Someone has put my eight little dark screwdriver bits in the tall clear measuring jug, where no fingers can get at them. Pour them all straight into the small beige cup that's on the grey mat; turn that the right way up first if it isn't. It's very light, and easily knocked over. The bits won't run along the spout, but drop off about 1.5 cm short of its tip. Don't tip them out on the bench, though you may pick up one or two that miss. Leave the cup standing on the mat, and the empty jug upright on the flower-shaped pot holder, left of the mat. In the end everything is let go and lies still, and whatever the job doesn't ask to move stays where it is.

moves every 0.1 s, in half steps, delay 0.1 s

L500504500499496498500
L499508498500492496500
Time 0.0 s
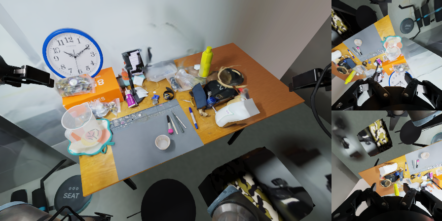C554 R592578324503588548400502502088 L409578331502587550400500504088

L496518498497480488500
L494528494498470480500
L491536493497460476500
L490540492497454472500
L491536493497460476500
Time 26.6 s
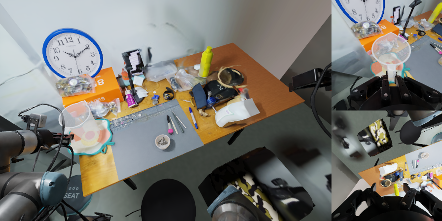C554 R592578324503588548400502502088 L396649325511585551598500478020

L500516500
L500514500
L500512500
L500508500
L500506500500502500540
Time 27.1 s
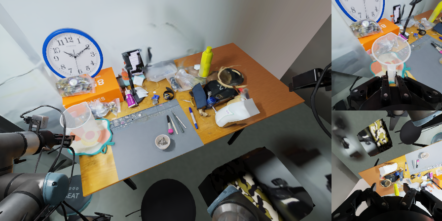C554 R592578324503588548400502502088 L396652325511585551598500478020

L500504500500502500540
L500502500500500500540
L499502498500500500540
L500488496500500500540
L499476494498500501540
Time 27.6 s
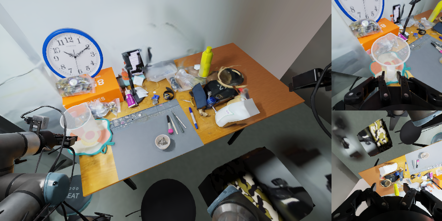C554 R592578324503588548400502502088 L396652326512585551597500478050

L496438486498500501530
L496404481500500500529
L494368474500500500524
L492342467500500500511
L493334465
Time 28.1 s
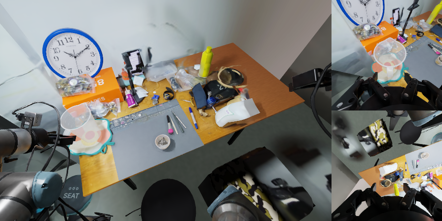C554 R592578324503588548400502502088 L395643323512585551597500478087

L492332463
L494360466
L495388473
L498426480
L497454488
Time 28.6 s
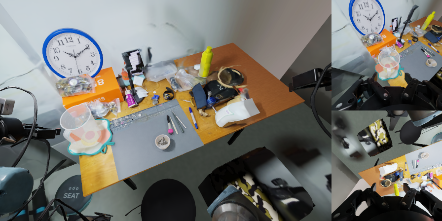C554 R592578324503588548400502502088 L394621319512585551597500478088

L499474494
L500486496
L499492498
L500494500
L500496500
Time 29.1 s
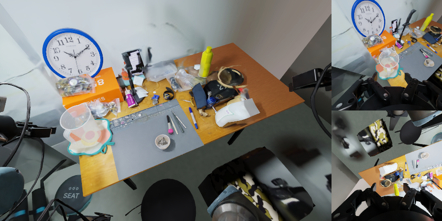C554 R592578324503588548400502502088 L394617318512585551597500478088

hold
hold
hold
hold
hold
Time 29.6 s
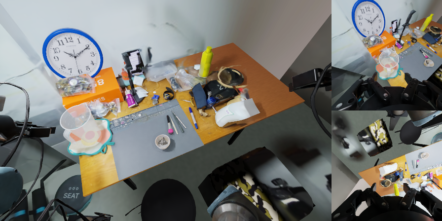C554 R592578324503588548400502502088 L394616318512585551597500478088

hold
hold
hold
hold
hold
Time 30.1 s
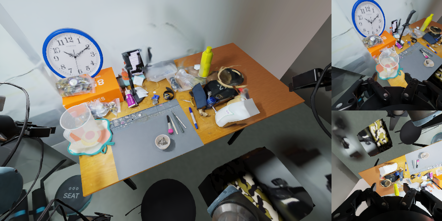C554 R592578324503588548400502502088 L394616318511585551597500478088

hold
hold
hold
hold
hold
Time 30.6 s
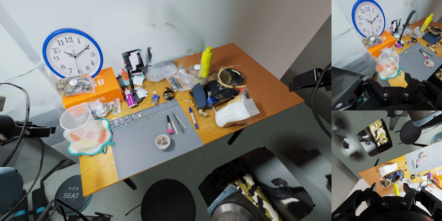C554 R592578324503588548400502502088 L394616318511585551597500478088

done
